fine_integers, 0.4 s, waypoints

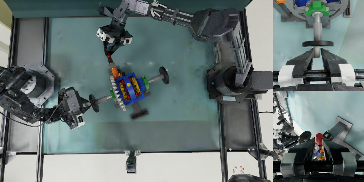R 119 93 131, -62 45 -64, 24 -67 -70, 17. L -104 182 122, 23 -54 -81, -93 -38 -1, 15. Camera -161 -10 797, 16 -2 -99, -2 -100 2
11939,9326,13074,-22889,-6260,6926,1679,-10354,18195,12168,22461,-15194,7308,1460

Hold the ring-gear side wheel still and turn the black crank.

11944,9213,12238,-23027,-6230,7004,2432,-10378,18166,12182,22459,-15191,7307,2228
